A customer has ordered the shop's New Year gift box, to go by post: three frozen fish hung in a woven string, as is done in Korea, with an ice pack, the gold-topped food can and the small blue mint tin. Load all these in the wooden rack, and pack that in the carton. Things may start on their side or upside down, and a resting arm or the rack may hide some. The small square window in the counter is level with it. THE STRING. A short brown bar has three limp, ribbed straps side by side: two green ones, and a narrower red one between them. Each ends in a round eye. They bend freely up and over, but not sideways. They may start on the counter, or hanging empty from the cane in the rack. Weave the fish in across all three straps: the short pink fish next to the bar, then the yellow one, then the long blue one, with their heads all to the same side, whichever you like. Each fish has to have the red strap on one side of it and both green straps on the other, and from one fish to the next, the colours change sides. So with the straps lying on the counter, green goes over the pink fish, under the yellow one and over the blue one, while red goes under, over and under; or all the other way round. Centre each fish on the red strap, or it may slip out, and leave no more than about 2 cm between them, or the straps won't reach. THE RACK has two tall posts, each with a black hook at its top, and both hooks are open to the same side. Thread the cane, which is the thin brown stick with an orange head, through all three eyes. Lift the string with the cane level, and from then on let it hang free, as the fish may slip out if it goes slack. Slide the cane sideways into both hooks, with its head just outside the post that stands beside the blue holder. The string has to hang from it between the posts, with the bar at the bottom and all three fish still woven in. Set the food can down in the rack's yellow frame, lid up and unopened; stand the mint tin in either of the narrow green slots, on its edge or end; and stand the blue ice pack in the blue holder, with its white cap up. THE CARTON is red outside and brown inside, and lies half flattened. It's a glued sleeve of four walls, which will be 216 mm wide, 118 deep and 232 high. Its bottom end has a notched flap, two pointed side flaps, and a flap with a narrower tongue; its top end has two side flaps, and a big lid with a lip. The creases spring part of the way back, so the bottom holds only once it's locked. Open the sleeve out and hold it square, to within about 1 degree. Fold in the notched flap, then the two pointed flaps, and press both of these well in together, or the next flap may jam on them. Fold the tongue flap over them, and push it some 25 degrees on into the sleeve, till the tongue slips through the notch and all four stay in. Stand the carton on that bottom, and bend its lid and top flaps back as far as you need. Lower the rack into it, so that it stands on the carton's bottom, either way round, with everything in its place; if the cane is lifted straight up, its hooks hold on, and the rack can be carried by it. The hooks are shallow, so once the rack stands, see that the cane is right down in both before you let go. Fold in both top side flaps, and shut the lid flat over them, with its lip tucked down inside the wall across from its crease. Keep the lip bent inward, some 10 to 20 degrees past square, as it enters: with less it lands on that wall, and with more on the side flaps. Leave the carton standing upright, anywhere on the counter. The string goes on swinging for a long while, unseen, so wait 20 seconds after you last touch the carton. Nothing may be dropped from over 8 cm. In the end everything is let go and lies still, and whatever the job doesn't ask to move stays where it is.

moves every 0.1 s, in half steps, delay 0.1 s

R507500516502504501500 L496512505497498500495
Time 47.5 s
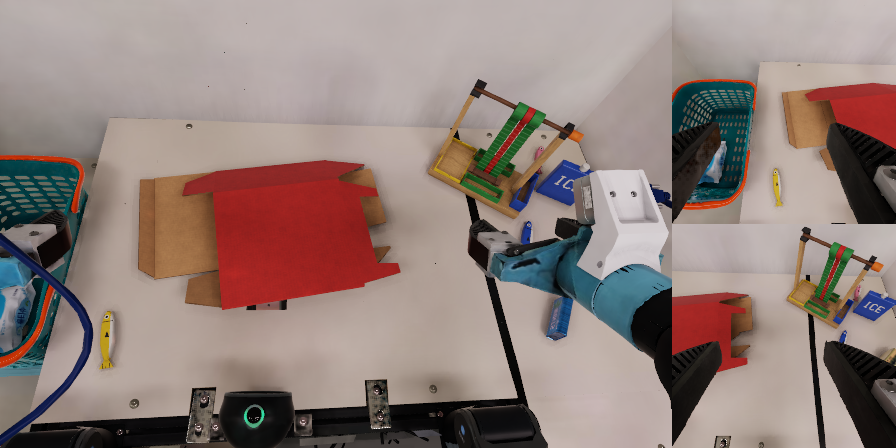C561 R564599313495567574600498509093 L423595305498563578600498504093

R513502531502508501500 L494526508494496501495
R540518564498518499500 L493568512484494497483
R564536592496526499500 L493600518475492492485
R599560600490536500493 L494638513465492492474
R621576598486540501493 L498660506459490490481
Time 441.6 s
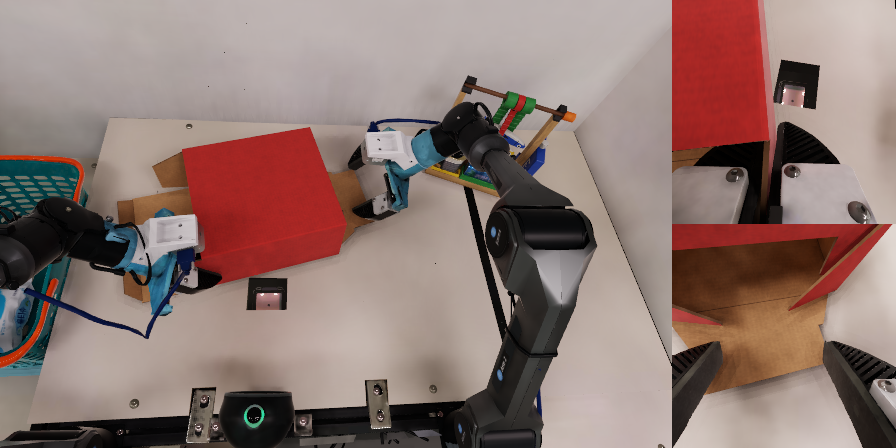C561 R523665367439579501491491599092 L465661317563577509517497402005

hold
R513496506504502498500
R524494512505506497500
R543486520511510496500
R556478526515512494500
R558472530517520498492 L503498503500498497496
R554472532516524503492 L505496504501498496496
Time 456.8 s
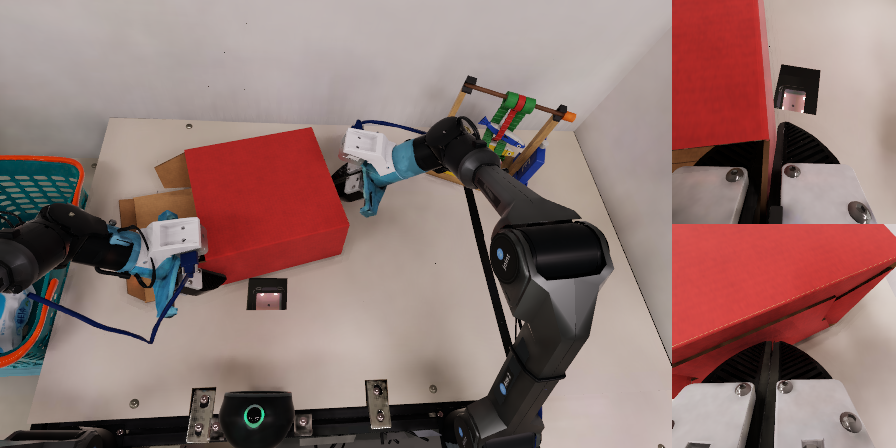C561 R510659363434574512512495599000 L466662317565575510518498402005

R492502494
R492502494
R492502494
R492502494
R491502492
R492502494
R492502494
R492502494
R492502494
R492502494
R492502494
R492502494
R494502492
R494502492
R495502493
R495502493
R495502493
R495502493
R495502493
R495502493 L502498501497500500496
R495502493 L500498503496500499496
R495502493
R497502495
R497502495
R498504493
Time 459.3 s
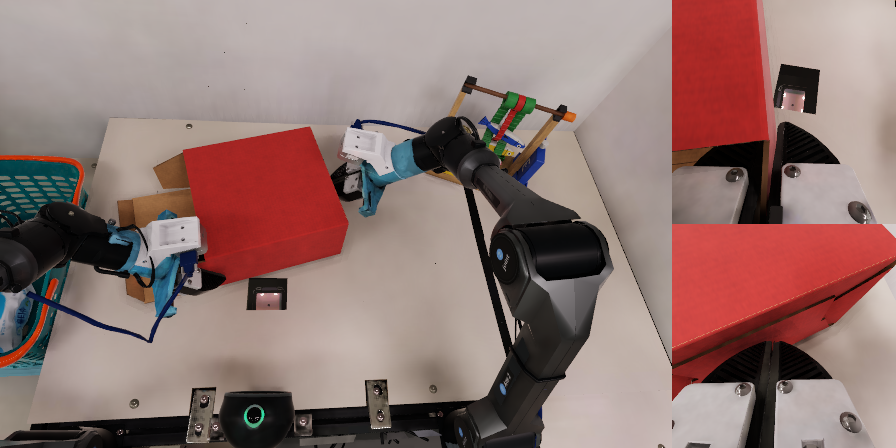C561 R510658363433574512513495599000 L466662317565576510518498402005

R498504493
R498504493
R498504493
R498504493
R498504493
R498504493
R498504493
R498504493
R498504493
R485508493500500500500
R472510490502502501500
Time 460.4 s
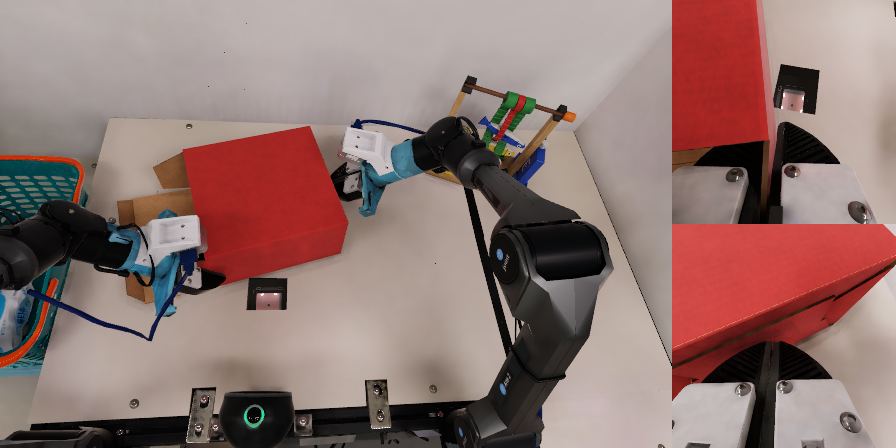C561 R510658363433573513513495599000 L466662317565575509518496402005

R455520473
R442526454
R442528442494492501500 L503498503
R446532430490484500500 L505496504
R461528434488482498500 L506494505
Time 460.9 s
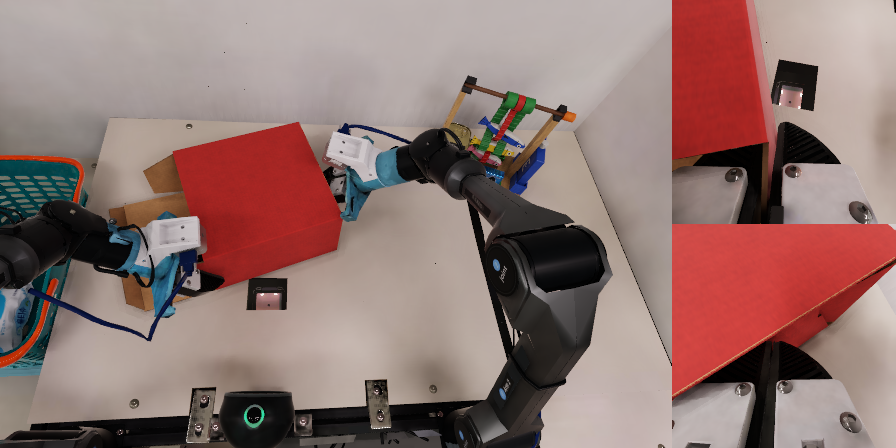C561 R503659363434572520520491598000 L465663316564576507518494402005

R467528439488482498500 L506492508
R468528442488482498500 L506492508
R468528442488482498500 L506492508
R468528442488480498500 L508492506
R468528442488480498500 L508492509
R480522439487478497500 L508492509
R494516435484474497500 L508492509
R517506444484474497500 L509492508
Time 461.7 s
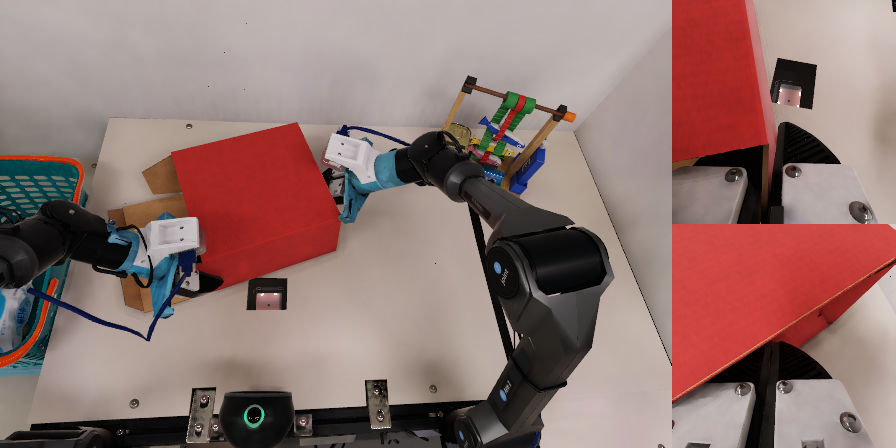C561 R503659362434572521521491597000 L465663316564576507517494402006

R542494452483474496500 L508492509
R562484469487478497500 L507492511505498497495
R577478491491486495500 L505492512505498497496
R590474517497494495500 L503492513507498498496
R602472540504502493500 L501492514506496499496
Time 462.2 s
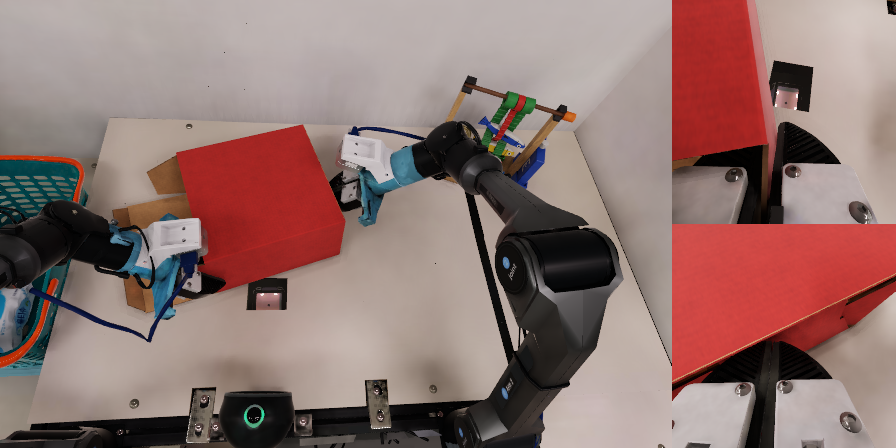C561 R508656355431572506509500600000 L466663315565576505516493402005

R596480553509510492500 L498494512506498499496
R586492559509514492500 L495496512506498499496
R570504550509514492500 L495496512506496499496
R558512540508512491500 L495496512504496501496
R553518533506510489500 L494496511504496501496
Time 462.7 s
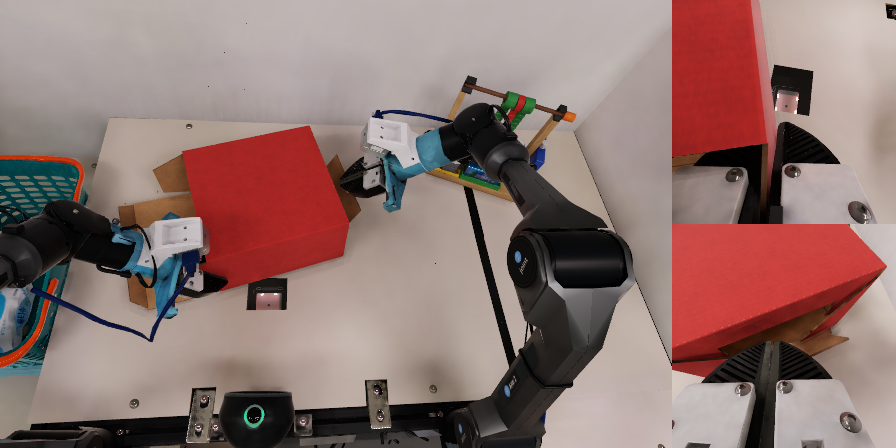C561 R516649359429571505507499600000 L467662316566575506516494402005

R550518534506510489500 L494498511504496501496
R550518534506510489500 L491498511504496501496
R552518535506510489500 L491498511504496501496
R550518534506510489500 L491498511504496501496
R550518534506512489500 L491498511504496501496
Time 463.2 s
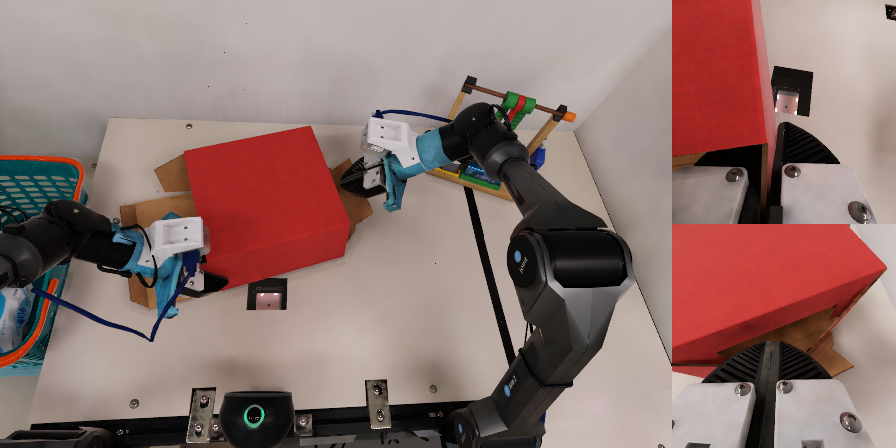C561 R516649359430571505506499600000 L467662316566575506516494401005

R551518532506512489500 L491498511504496501496
R551518532506512489500 L492498509
R550516534506512489500 L495498509
R550518534506512489500 L496498507
R551518532506512489500 L494498508
R551518532506510489500 L495498506
R551518532506510489500 L495498506
R550518534506510489500 L495498506
R550516534506512489500 L496498507
R550516534506512489500 L495498506
R550518534506512489500 L495500506
R550516534508510491500 L495500506
R500500500500500500500 L496498507
L496498507
R511502506 L495500506
R529508521504508495500 L495500506
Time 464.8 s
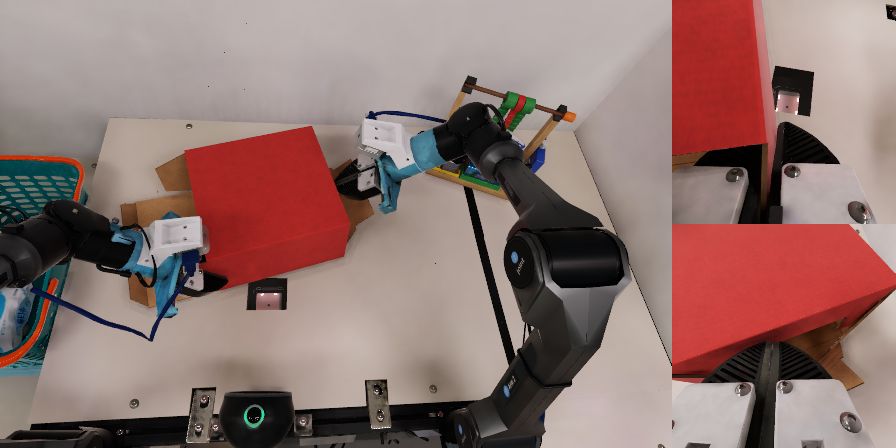C561 R513648356428570502503501600000 L467662316566575506516494401005

R530508520504508495500 L496498507
R530508520504508495500 L498500506
R530508520504508495500 L498498506
R530508520504508495500 L498498506
R530508520504508495500 L498498506
R529508521504508495500 L496500507
R524506518504506495500 L498500506
R520504517504506495500 L498500506
R518506515504506495500 L496498505
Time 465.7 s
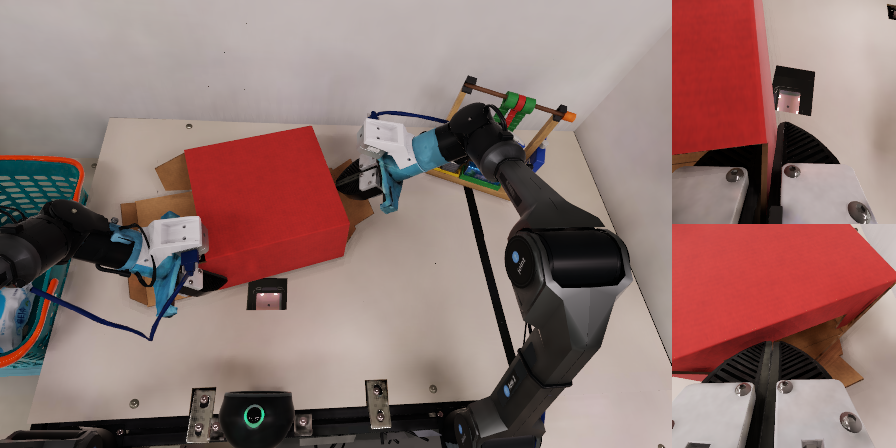C561 R514648357428570502504501600000 L467662316566575507516494402005

R518506515504504495500 L496500505
R518504515504504495500 L496500505
R518504515504504495500 L496500505
R518504515504504495500 L496500505
R518504515504504495500 L498500506
R518504515504504495500 L499500504
R514504514503504497500 L497500503
R508502512 L496500505
R504502508 L496500505
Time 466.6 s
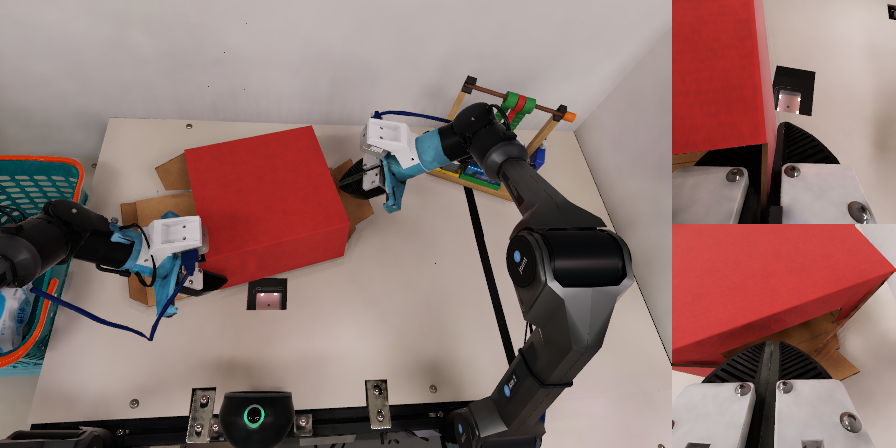C561 R515649358429571503505501600000 L467662316566575507516494402005

R502502507 L496500505
R502502507 L496500505
R502502507 L497500503
R503502505 L497500503
R503502505
R502504504
R502504504
R500502503
R500504503
R500504503
R500504503
hold
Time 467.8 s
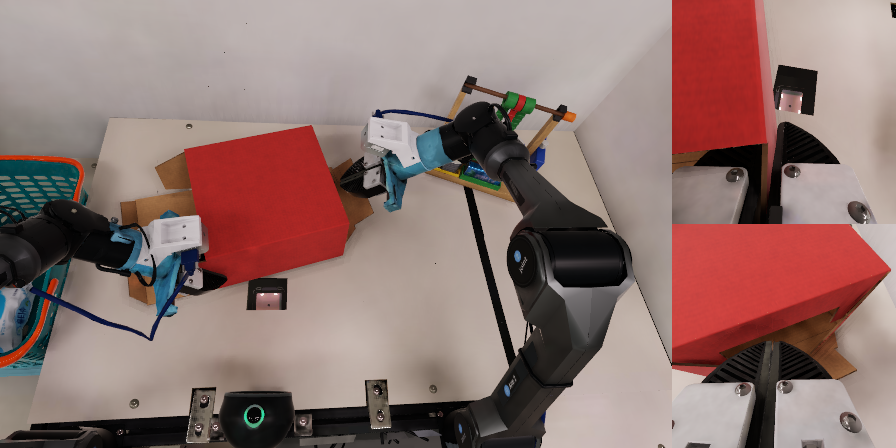C561 R516649358429571504506500600000 L467662317565575508517495402005

hold
hold
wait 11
R539510506503508500500
R612530509507520495500
R640538507507524495500
